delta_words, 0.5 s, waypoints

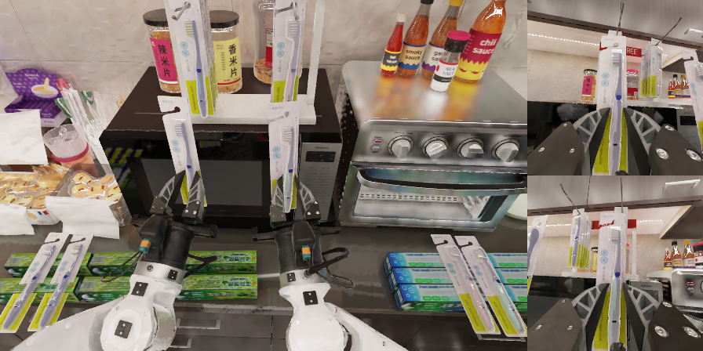R 47 400 423, -9 -36 93, 100 -3 9, 20. L -136 398 434, 17 -37 92, 98 -4 -19, 20. Camera 696, 0 68 74, 100 0 0

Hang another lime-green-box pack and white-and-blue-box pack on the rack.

R right 5 up 137 away 16 tipaway 4 ccw 3 tipleft 3 close 20 L right 12 up 133 away 11 tipaway 4 tipleft 1 close 20
